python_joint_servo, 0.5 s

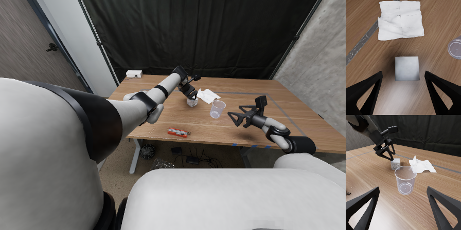R joints 37 37 42 -143 41 28 -39, 471 -267 128, 83 52 -21, 53 -85 -1, 89. L joints -47 -7 -28 -56 -8 49 -47, 675 -68 78, 29 -49 -82, -86 -51 0, 81. Torso joints 709. Base. Camera 63 58 513, 70 -1 -72, 0 -100 1
right.servo_j([0.637, 0.653, 0.733, -2.498, 0.717, 0.492, -0.677])
right.gripper.move(0.089)
left.servo_j([-0.821, -0.120, -0.497, -0.980, -0.134, 0.847, -0.824])
left.gripper.move(0.081)
torso.move(0.709)
base.move(0.000, 0.000, 0.000)

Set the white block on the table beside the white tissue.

left.servo_j([-0.812, -0.272, -0.345, -0.716, -0.325, 0.673, -0.824])
left.gripper.move(0.078)
